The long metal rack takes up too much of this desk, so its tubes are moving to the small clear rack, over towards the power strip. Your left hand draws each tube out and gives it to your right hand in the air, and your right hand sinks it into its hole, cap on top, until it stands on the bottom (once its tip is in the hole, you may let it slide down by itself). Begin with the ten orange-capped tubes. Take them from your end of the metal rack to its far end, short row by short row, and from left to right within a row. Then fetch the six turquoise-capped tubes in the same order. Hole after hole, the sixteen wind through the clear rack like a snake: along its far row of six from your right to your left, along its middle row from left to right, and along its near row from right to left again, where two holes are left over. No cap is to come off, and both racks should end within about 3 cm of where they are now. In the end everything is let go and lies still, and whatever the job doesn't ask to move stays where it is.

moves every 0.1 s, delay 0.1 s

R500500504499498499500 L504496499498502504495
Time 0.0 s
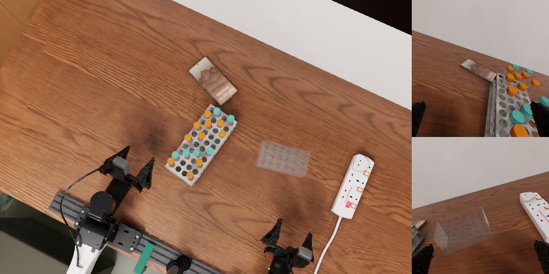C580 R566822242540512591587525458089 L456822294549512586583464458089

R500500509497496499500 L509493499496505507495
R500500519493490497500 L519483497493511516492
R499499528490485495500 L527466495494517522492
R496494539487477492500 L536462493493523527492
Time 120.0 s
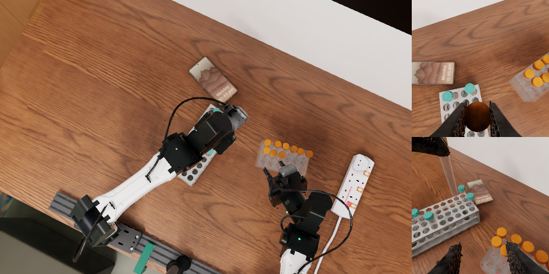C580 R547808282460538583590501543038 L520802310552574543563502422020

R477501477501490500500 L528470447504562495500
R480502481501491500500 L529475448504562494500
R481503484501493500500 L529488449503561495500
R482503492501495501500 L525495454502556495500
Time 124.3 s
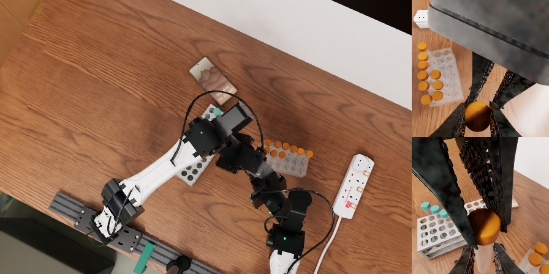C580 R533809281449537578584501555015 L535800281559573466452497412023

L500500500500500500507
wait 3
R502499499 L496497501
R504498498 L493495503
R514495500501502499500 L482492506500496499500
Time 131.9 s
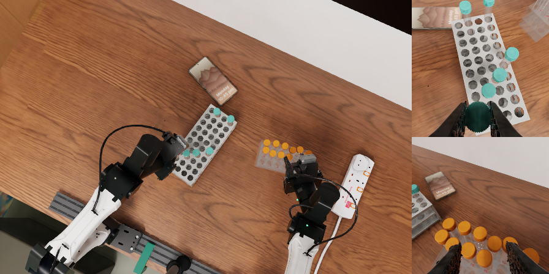C580 R565820290482543588598503519037 L482816296552575540564497423020

R468460485507485498500 L503442501504500497500
R464470483507483498500 L509452500503504497500
R462477481506482499500 L515461498502508498500
R461484478505482499500 L531472493502518498500
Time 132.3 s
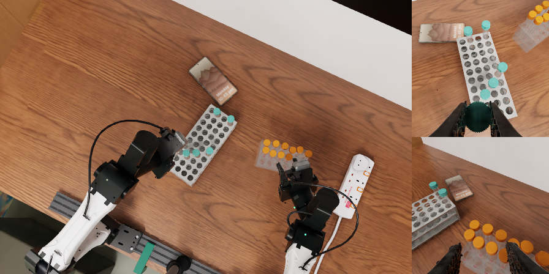C580 R557812285472541587596502529037 L482801296553574541563498422020

R460491476504482500500 L546477487503528497500
R461495475503483500500 L561481481503539497500
R463496476503484500500 L570481478504547496500
R467495480503486500500 L577482474505552495500
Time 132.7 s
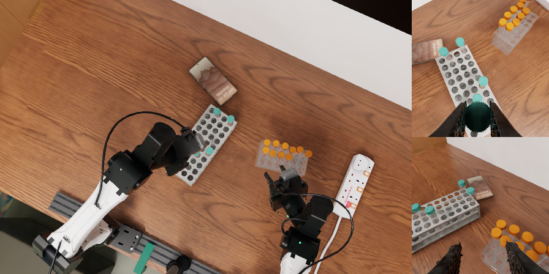C580 R548810279461540583591502542037 L497797294562574526540499408020

R470495483503487500500 L578484471505555495500
R472496492502489500500 L573488470504554494500
R473497498502491500500 L568492472504551493500
R476498505502494501500 L553496475503542493500
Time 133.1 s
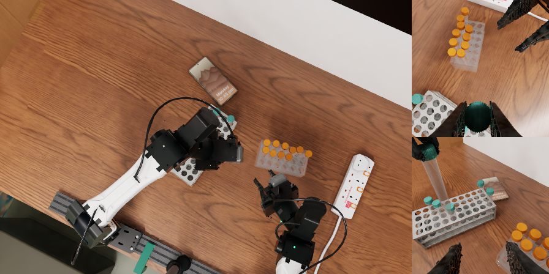C580 R540809276453539579586501551037 L521798288565576491489498401020

R480499511501496501500 L542498478502535493500
R485503512 L524498483500523495500
R489504512497500502500 L513498488499515495500
R494498509 L505494491499508496500
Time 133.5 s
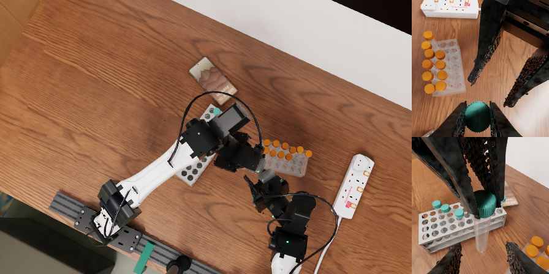C580 R534810279448538577583500556037 L533802283558576471458497409020

R496494507 L504491493499505495500
R498493505 L504490494498504496500
R498492504 L504490495498503496500
R498491503 L504490495498503496500
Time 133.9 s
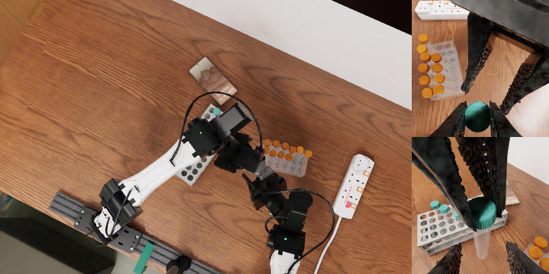C580 R533811280449539577584501555037 L533803282558575469455498411020

R497491503 L505491495498502497500
R498493503 L504493496498502497500
R499496502 L502496497
R500498501 L501499498
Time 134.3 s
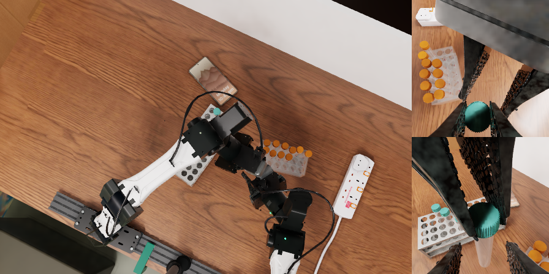C580 R533809281449538577584501555037 L534800281559573467453498412020

hold
hold
hold
hold
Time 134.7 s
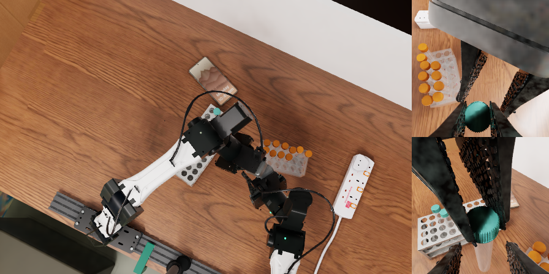C580 R533809281449538577584501555037 L535800281560573466452498412020

R499499500500500500495
R499499500500500500495
R500500500500500500492
R500500500500500500492
R500500500500500500492
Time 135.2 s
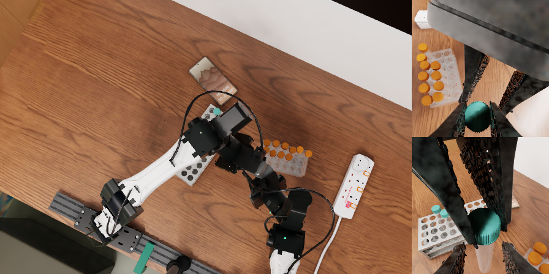C580 R533809281449537577583501555029 L535800281560573466452498412020

R500500500500500500492
R500500500500500500492
R500500500500500500492
R500500500500500500492
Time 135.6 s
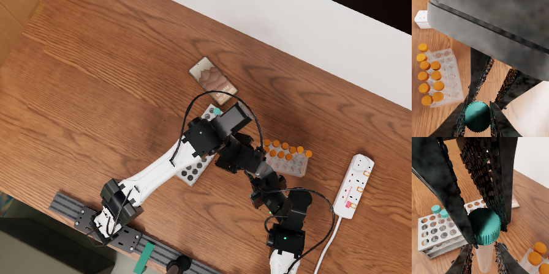C580 R533809281449538577583501555017 L534800281560573466452498412020

R500500499500500500494
R500500499500500500494
R500500500500500500495
R500500500500500500495
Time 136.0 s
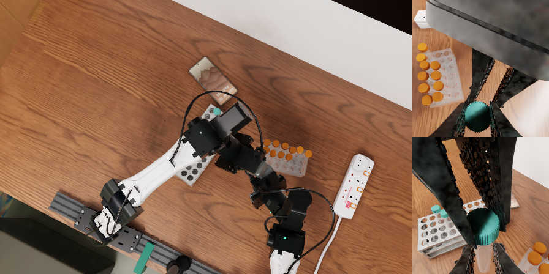C580 R533809281449538577583501555014 L534800281560573466452498412020

R500500499500500500506
hold
hold
hold
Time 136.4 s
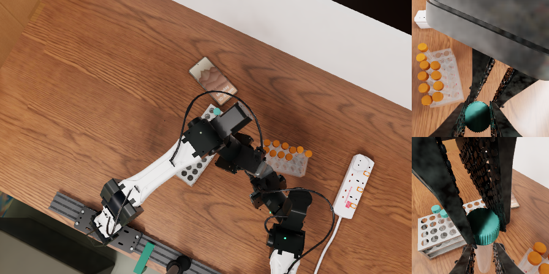C580 R533809281449538577583501555014 L534800281560573466452498412020

L500500501500500500514
L500500501500500501512
L500500501500500500507
hold
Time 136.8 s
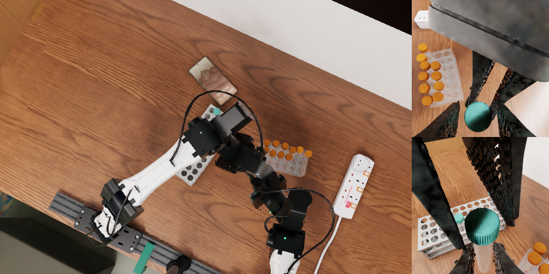C580 R533809281449538577583501555014 L535800281560573466452498412032

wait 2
R502500499 L496499502
R504499498 L493497504
R515497498501502499500 L482494508500496500500
R524494499502504499500 L473490512500491500500
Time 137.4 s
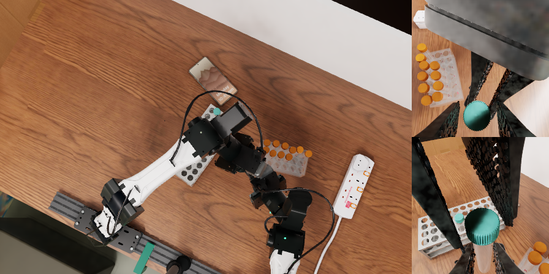C580 R533809281449538577584502555014 L534800281559573466452498412032

R540491505504510498500 L460489516500480499500
R549489510505514498500 L454486516501471497500
R559492515504519498500 L444493516500460498500
R567497518502523499500 L438504517497452499500
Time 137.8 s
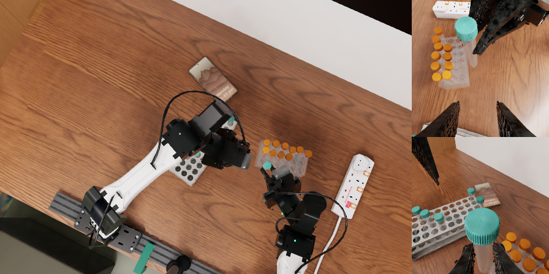C580 R546807282459535584590499544014 L524799286567571479468502405032

R567511516499524501500 L433527520494447501500
R565520513497524502500 L432544522492445501500
R551529510496520503500 L437558522492447501500
R540534507496517503500 L442564522492451501500
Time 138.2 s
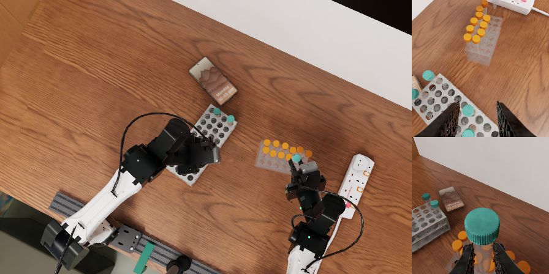C580 R565808287480533592597497523014 L505806291572568514515504401032

R522540504495511503500 L454560518493460501500
R511549500493507504500 L463554514494469501500
R505548500494504504500 L475537509496479500500
R502544501495503503500 L482524506498486500500
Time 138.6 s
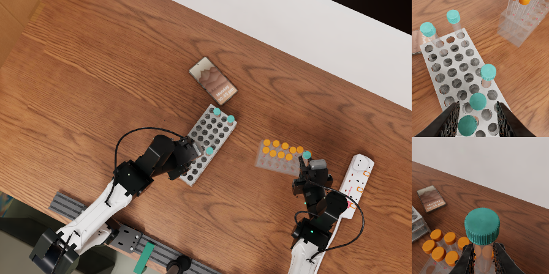C580 R572816290489533594599497513014 L493825295563570534548500412032

R502532502497503502500 L488510505499491500500
R502524502497502502500 L490504503500493500500
R500517501497502502500 L491502503500494500500
R499515500497501502500 L492502502500495500500
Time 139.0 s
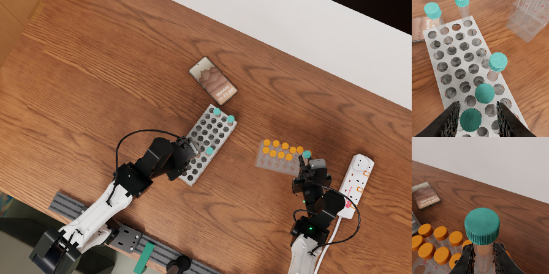C580 R574822291490533594599497511014 L491829296561570537553499415032

R499513499497501501500 L492502502500496500500
R499514499497501501500 L492502502500496500500
R499514499497501501500 L494501502500496500500
R498514499497501501500 L496500501
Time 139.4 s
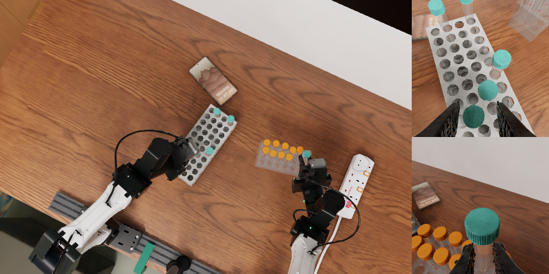C580 R573822292490533594599497511014 L490829296560570538554499416032

R498512498497501501500 L498500501
R499508498
R500504499
R500503499
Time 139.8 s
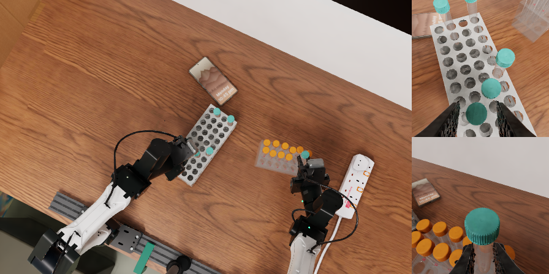C580 R573825291491535593599498511014 L489829296559570539556499417032

hold
hold
hold
hold
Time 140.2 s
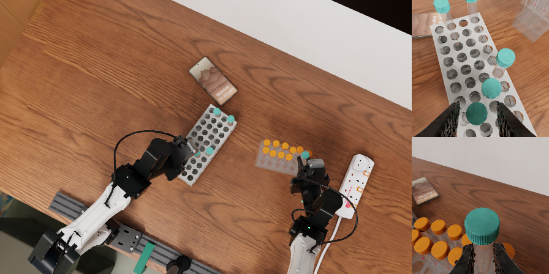C580 R573826291491536593600498510014 L489829296559570539556499417032

R499502501 L500504500
R498504501499499501500 L501507500498500501500
R498509501 L500514500496500502500
R498512502497498501500 L501519500494500504500
R498514502497498501500 L501520500494500504500
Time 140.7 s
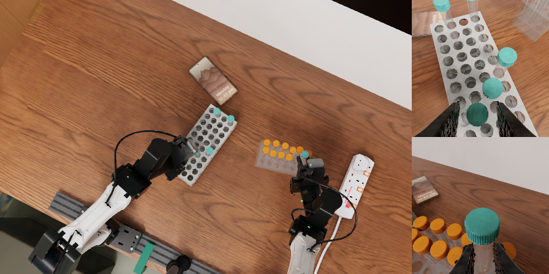C580 R573827291491536593599499510014 L489831297559571539557499418032

R498514502498498501500 L501517499495500504500
R499510502 L501511499497500502500
R498507501499498500500 L501507499
R498504500 L501505499
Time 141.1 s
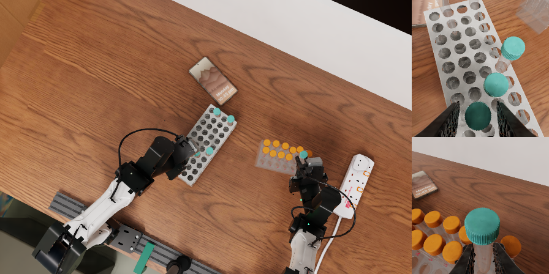C580 R573832292490539592599501510014 L489834297557574537557497418032

R498502500 L500505499
L501505499
L501505499
L500504499
L501502499
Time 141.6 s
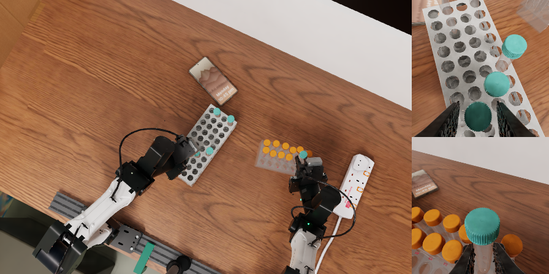C580 R573832292490539592599501510014 L489835297556574536557497418032

hold
hold
hold
R499498500
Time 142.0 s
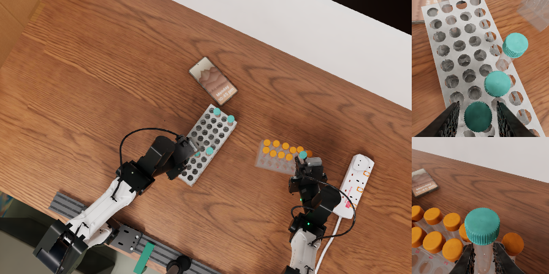C580 R573833292489540591599501511014 L489836297556575536557497418032

hold
R500498501
R501498501
R501498501
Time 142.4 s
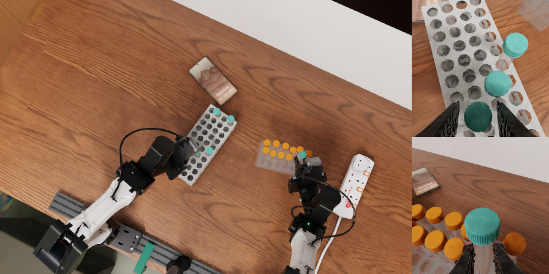C580 R572833292489540591599501512014 L489836297556575536557497418032

R501498501501500499525 L500500500500501500495
R501498501501500499525 L500500500500501500495
R501498501500500500513 L500500500500501500492
R501498501 L501499499500501500492
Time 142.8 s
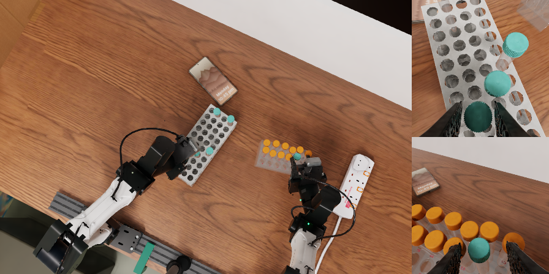C580 R572833292489540591599501512038 L489836297556575536557497418027

R501498501 L501499499500501500492
R501498501 L500499500500501500492
R501498501 L500499500500500500492
R501498501 L501499499500501500495
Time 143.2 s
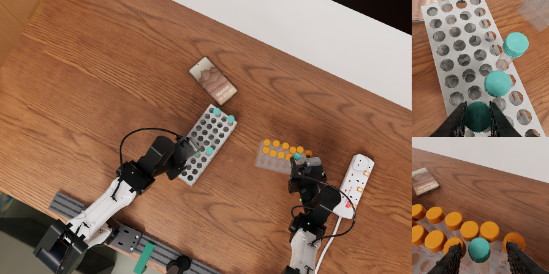C580 R572833292488540591599501512038 L489836297556575536557497418020

R501498500 L501499500500501500495
R502490503502500499500 L504488503502501498506
R504481505503500498500 L507476506503501497500
R501472503503500498500 L507462507504500497500
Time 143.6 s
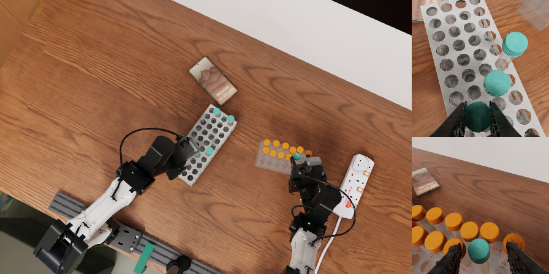C580 R573832292488540591599501512038 L489836296555575535557496418020

R499464499502499499500 L508450508506500495500
R492454494503497498500 L507439507506500495500
R487447492505495497500 L506433505506500495500
R480448489505492497500 L505431504506500495500
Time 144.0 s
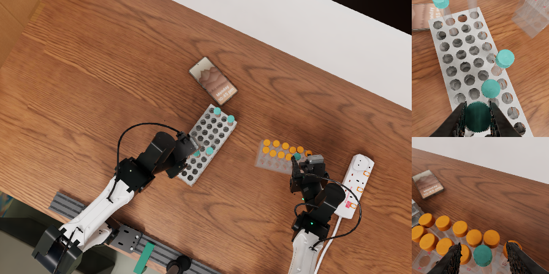C580 R571825291486543589599504514038 L490825297555576534557496418020

R474452487505490498500 L503434503506500496500
R468461485505487498500 L502439502505500496500
R464468483506486498500 L502442502505500496500
R461477481505484498500 L508451500504504497500
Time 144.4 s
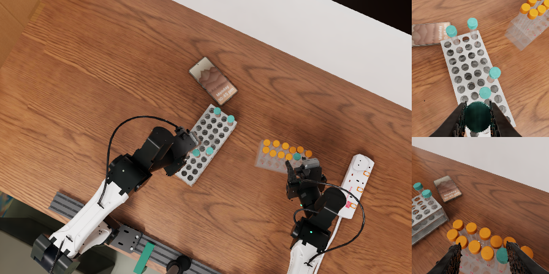C580 R564814287478542588597504523038 L490807296556575535557496418020

R459485479505483498500 L514460498504509497500
R458493477504483499500 L530473493504519497500
R458500475502484500500 L542481488504528497500
R461504476501485500500 L557485480505539497500
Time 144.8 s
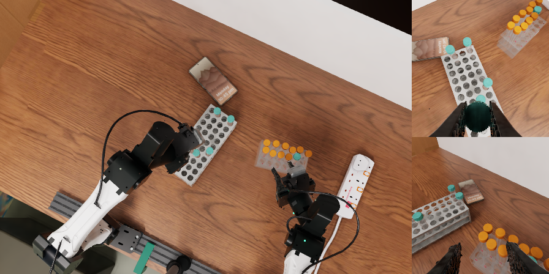C580 R552808281464538585592501538038 L495797296560574531548497412020

R464504477501486500500 L565485476505547497500
R468503482501488500500 L569487472506551496500
R470503487501490500500 L570489471507553494500
R474504496500493500500 L562494471506550494500
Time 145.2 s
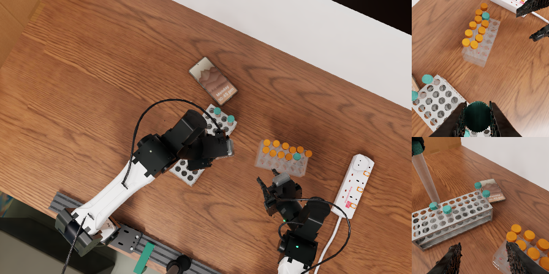C580 R542807276453538580586501550038 L515796290566575501505497400020

R478506503500495500500 L555499473505546494500
R483506509 L539504478503536495500
R487509513 L528508483501527495500
R492510512496503502500 L515502489501517495500
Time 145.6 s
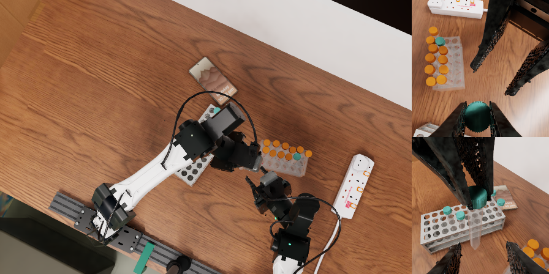C580 R534807278447536577582498558038 L531801283560575472464495407020

R496506510497504502500 L509496494502510495500
R500503507498504501500 L506491496502506495500
R501502505498504501500 L505491497501504496500
R502501503499503501500 L505493497500502497500
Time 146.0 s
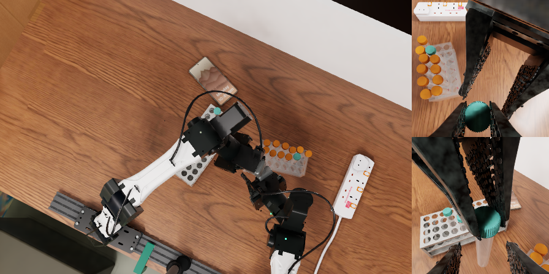C580 R532809280447537576582500557038 L533802282558575467454497411020

R502500503 L505495498500502497500
R502500503 L504497498
R501500502 L503497499
L502498500
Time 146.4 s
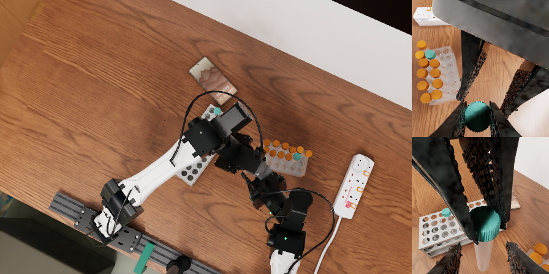C580 R532809281448537577583500556038 L534801281559574466453497412020

L502499501
hold
hold
hold
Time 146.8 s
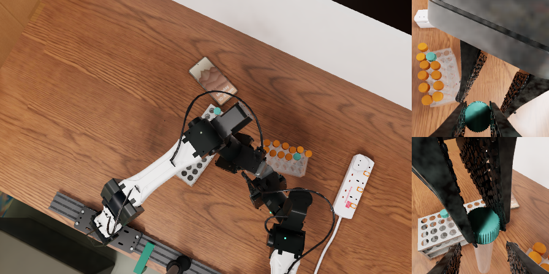C580 R533809281449537577583501555038 L534800281559573466453498412020

hold
R500500499500500499495
R500500499500500499495
R500500500500500500492
R500500499500500500492
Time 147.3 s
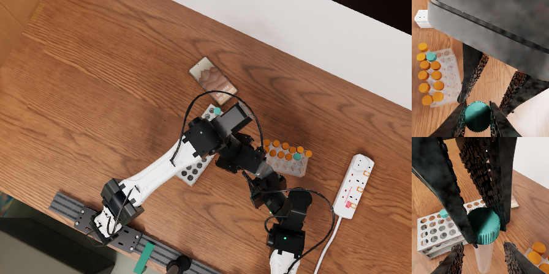C580 R533809281449537577584501555032 L535800281559573466452498412020

R500500499500500500492
R500500499500500500492
R500500499500500500492
R500500499500500500492
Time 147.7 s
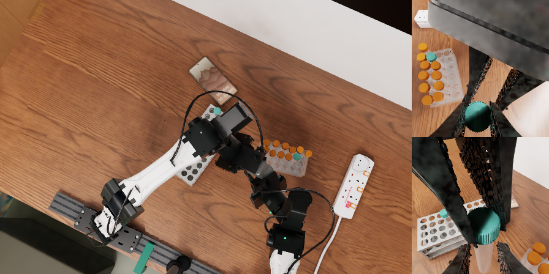C580 R533809281449537577584501555020 L535800281559573466452498412020

R500500499500500500492
R500500499500500500493
R500500499500500500494
R500500499500500500495
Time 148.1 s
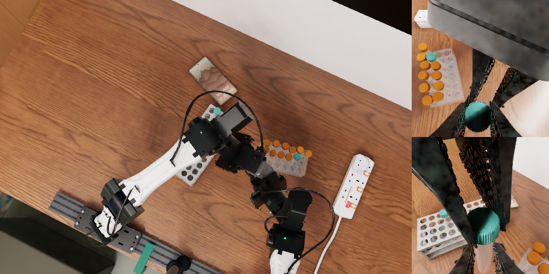C580 R533809281449537577584501555014 L535800281559573466452498412020

R500500499500500500495
R499500499500500500506
R499500499
hold
hold
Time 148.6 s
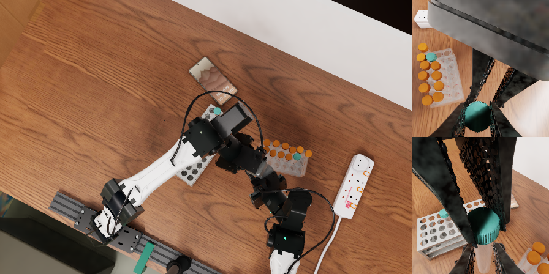C580 R533809281449537578584501555014 L535800281559573466452498412020

L499500500500499500514
L499500500500499501512
L499501499500499501507
R500502500 L498501499
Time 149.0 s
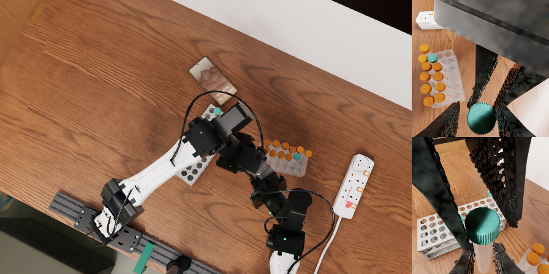C580 R533808281449537578584500555014 L535800281560573466452499412032

R500503500 L498501499
R500503501 L498501500
R502503499 L494499502
R505502498 L491497504
R515500499500502500500 L482493507499496500500
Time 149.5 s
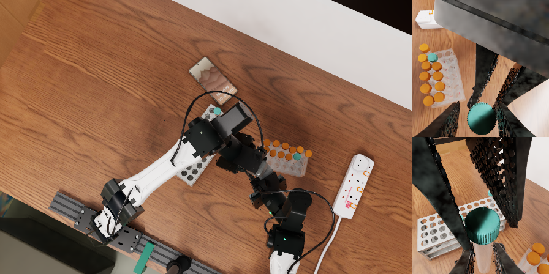C580 R533808281449537578584500555014 L535800281559573466453498412032

R524497499501504500500 L476489512500492499500
R541494504503510499500 L467488516501482497500
R551492509504514498500 L464486517502473495500
R563491513504519498500 L456494516499462496500
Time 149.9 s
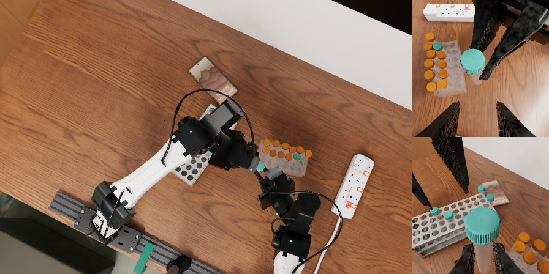C580 R541808281455537581588501548014 L529800285564572473462500408032

R571493517503522498500 L452505518497454497500
R576495518502525498500 L448525522494448498500
R576495518502526499500 L446540525492445499500
R565505514500523500500 L447554526491445499500
